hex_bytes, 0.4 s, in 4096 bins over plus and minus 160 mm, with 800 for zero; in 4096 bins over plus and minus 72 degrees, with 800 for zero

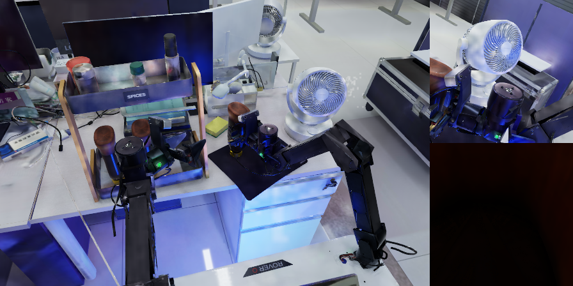R 84 720 857, -52 8 85, 85 -1 52, 59. L -61 531 574, 72 0 70, 65 -36 -67, 87. Camera 867, 0 69 73, 100 0 0

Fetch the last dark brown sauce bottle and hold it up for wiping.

8187F180580080D7FACBA77B8BB95F705777808000
